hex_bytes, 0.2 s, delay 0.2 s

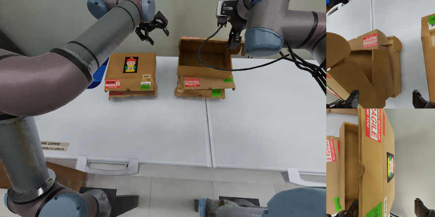R 257 371 556, 8 83 55, 12 -56 82, 88. L -21 456 648, 58 81 -7, -80 58 11, 88. Camera 750, -2 87 50, 100 2 0

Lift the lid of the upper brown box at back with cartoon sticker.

7FA9777DA829806800000800800800800800800000
